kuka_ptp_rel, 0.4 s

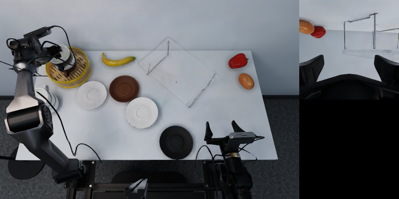R joints 1 1 3 2 19 -5, 180 -292 144, 95 2 -31, -4 100 -4, 100. L joints 17 109 -100 -1 57 -10, 467 436 196, 43 16 -89, -45 89 -5, 61. Camera -6 -1 881, 37 0 -93, 0 -100 0

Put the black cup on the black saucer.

R: GRIP(99.8)
L: PTP_REL {A1 0.81, A2 3.14, A3 -5.30, A4 0.08, A5 3.21, A6 4.01}
L: GRIP(62.0)
